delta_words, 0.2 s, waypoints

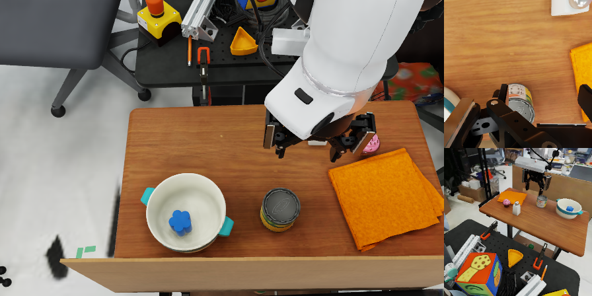R 129 530 260, 1 100 -2, 100 -1 -9, 78. Camera 645, -1 89 46, 100 2 0

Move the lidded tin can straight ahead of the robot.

R left 26 down 19 near 44 tipaway 1 cw 1 open 11
